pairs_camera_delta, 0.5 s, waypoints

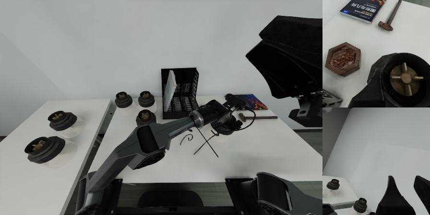R 134 -84 110, -81 -57 14, 59 -79 16, 35. L 345 58 471, 69 22 69, 43 64 -63, 76. Camera 539, -3 -68 -73

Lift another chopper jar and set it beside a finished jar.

R: position x=+0 y=+2 z=+3 rotation rx=-50.0 ry=-35.1 rz=+8.5 grip=+1 | L: position x=-3 y=+7 z=+10 rotation rx=+1.3 ry=+0.5 rz=-0.3 grip=+24
